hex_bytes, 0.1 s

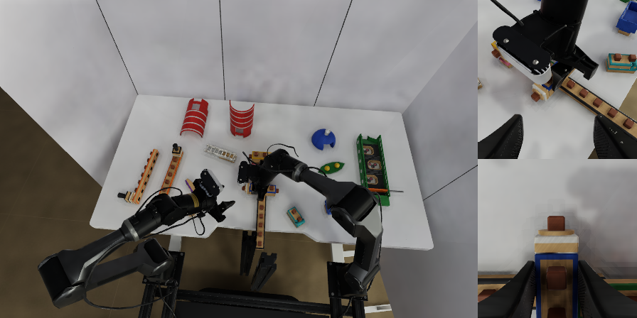R 63 946 417, -25 97 2, 9 0 100, 31. L -35 812 331, 65 63 42, 55 -1 -83, 54. Camera 993, 1 87 49, 100 -1 0

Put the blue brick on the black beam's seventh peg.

800800800800800800FFF800800800800800800729
